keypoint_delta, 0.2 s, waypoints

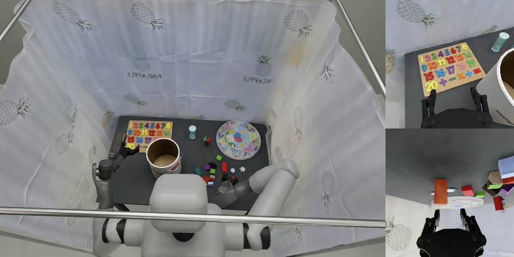R 218 1282 474, 30 71 64, -91 2 41, 44. L -339 1155 605, 23 58 78, 96 1 -29, 72. Camera 1366, 0 85 53, 100 0 0

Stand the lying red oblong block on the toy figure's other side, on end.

R501494521493501507481501500
